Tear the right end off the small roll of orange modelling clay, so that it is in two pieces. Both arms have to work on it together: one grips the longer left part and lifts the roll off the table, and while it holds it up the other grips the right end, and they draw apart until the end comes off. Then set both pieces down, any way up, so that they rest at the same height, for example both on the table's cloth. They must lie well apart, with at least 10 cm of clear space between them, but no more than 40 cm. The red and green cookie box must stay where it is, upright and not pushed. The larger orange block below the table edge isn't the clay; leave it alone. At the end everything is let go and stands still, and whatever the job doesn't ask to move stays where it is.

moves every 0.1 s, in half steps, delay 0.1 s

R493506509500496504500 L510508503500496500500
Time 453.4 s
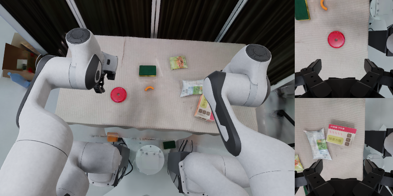C572 R574698316501600497489497401085e559611202 L448698332502600497488497401085e435610217

R485514517501494508500 L519518507500490500500
R470526534501490516491 L539536513500484500493
R463534545502486522491 L549548519500478500493
R465532545502486522494 L549546519500478502500
R467532544501486520494 L547546517500478502495
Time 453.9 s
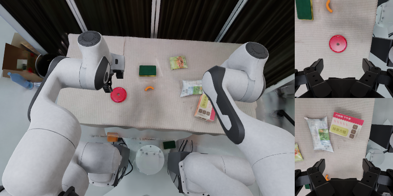C572 R568703323489599497498497400076e562608209 L456706335502600498501497400078e436608222

R463530545501484520494 L549546517500478500495
R461530543501486520495 L547546517500480500500
R463532543501486520493 L547548519500478500495
R463532543502486522493 L547546519502476500495
R463532541502486522495 L545544517502480500500
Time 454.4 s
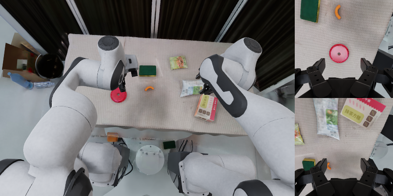C572 R560710332474597496510499401068e566604224 L466716338502600498519498402071e440605233

R465534543501486520494 L543548517500480502495
R461534543502486522494 L545548517500476500495
R461532541501486520495 L545548517500478500500
R463536541501486520493 L543550517500478500496
R461534539502484522493 L541552517500478502500
